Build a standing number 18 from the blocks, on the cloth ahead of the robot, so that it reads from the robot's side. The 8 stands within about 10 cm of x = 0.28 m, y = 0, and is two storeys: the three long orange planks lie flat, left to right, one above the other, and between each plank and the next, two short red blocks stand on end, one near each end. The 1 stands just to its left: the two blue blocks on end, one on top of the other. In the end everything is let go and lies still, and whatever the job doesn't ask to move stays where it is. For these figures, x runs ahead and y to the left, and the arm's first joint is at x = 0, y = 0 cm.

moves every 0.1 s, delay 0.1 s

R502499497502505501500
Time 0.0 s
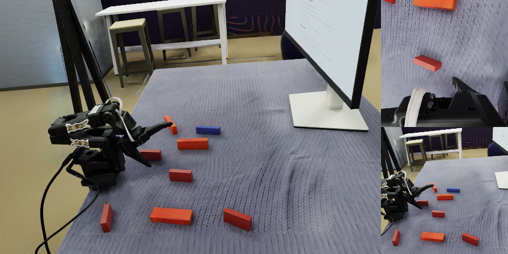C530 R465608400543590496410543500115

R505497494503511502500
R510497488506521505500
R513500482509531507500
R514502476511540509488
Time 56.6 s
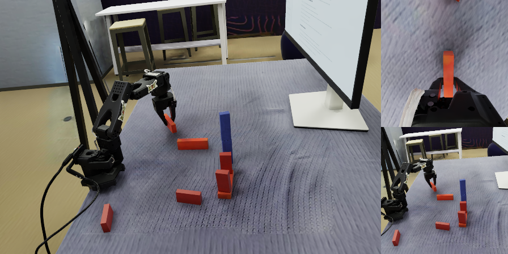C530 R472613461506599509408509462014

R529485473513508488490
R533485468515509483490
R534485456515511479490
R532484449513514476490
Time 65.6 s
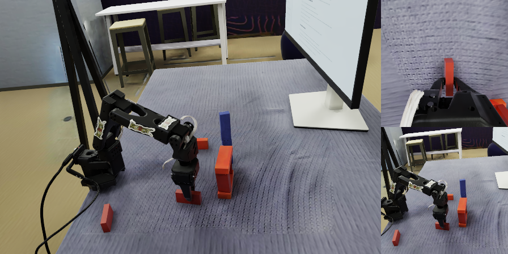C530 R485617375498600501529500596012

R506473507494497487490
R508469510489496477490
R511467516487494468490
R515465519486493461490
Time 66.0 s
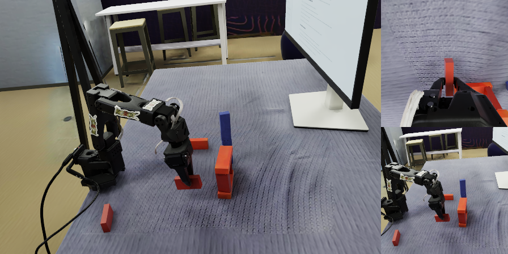C530 R488604377530594487527505596012

R520464520487493457490
R523464521489492456490
R523472520492491462490
R522481518495492467490
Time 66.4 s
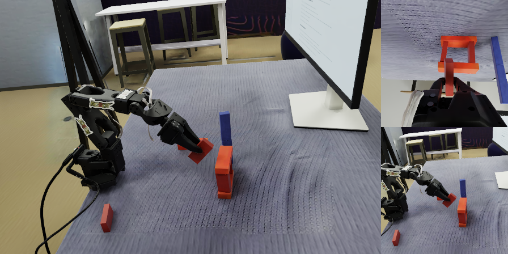C530 R498588384581555479522506597012

R519490517497493472490
R517497516498493477490
R515503514498494481490
R513504514499494484490
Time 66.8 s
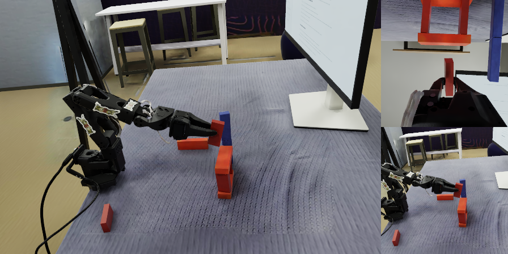C530 R505583389597517484516503599012

R510507512499495488490
R509508511499496490490
R506507508500497494490
R504505507500497497490
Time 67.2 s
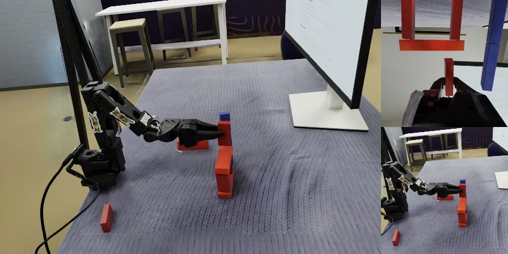C530 R509587391599504487512501599012

R502501505500498497490
R501501505
R501499505
R501499504
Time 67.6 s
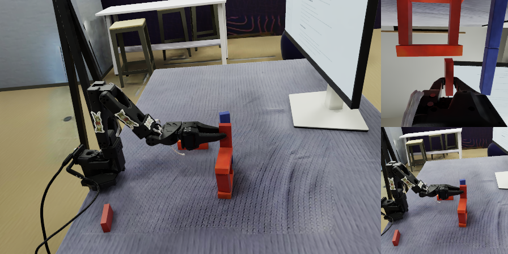C530 R509588392599502488512501599012

R501498504
R501499505
R500499503
hold
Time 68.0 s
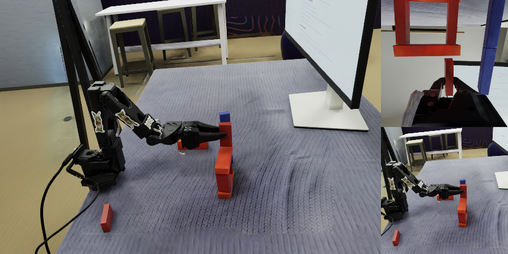C530 R509587392599501489511501599012

hold
hold
R499504501
R498507501
R498509501
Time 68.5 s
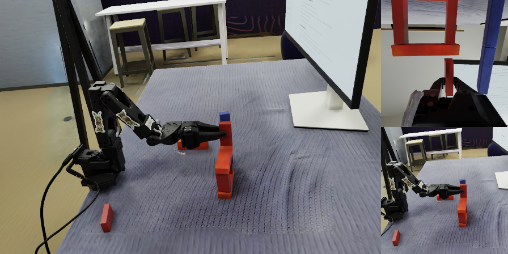C530 R509588393599499489511501599012

R499508501
R499506501
R499505500
R500503500500500501515
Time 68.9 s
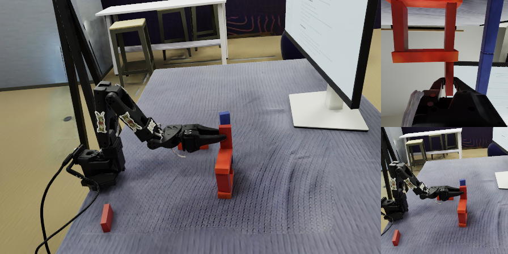C530 R509590393599499490510501599012

R500502501500500502515
R499502500500500502512
R499502500
hold
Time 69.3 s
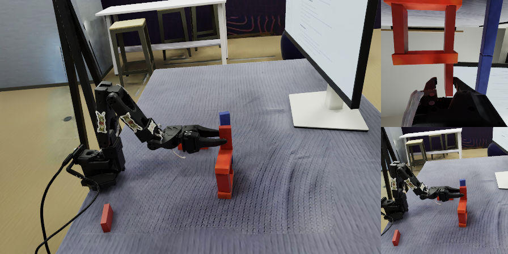C530 R509590393599500490510501599025

hold
R499500502
R498498504500499500500
R490496504
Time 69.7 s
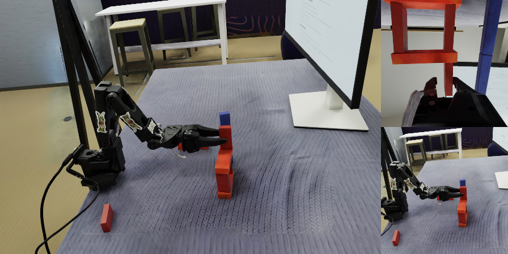C530 R509589394600499491509501600025

R483493502
R480494494501503504500
R479497486501507507500
R478503474503512512500
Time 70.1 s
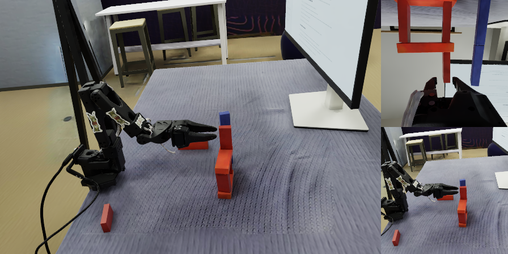C530 R502587394599505489511501599025

R477508465504517517500
R474509464506518519500
R472509466508519519500
R467509466510521520500
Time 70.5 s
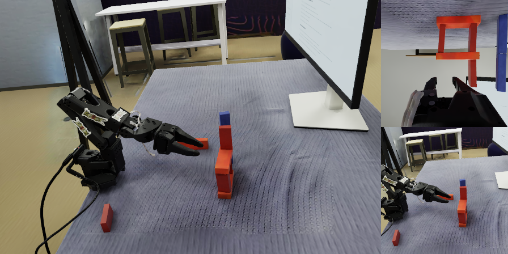C530 R491592380588537469534499594025

R463510466512523521500
R456510468516527522500
R449513470520530525500
R445513476523531524500
